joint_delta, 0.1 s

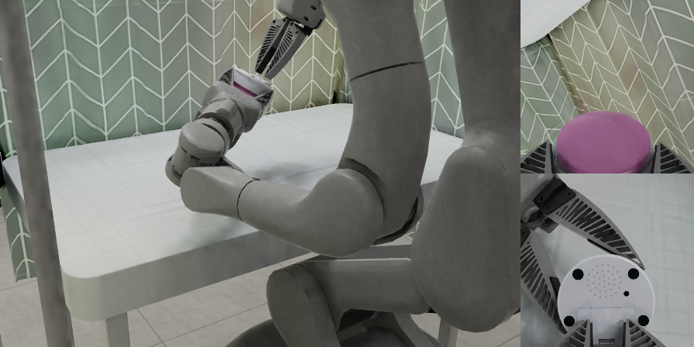R joints 52 -49 -123 -121 66 -33 31, 473 6 209, 14 49 -86, 98 6 19, 24. L joints 95 2 -10 -110 -174 32 50, 467 50 183, 68 -73 13, 61 65 46, 80. Camera -476 648 427, 78 -52 -36, -55 -83 1

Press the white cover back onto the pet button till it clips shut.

R493508501502504498490502 L500500500500500500500461
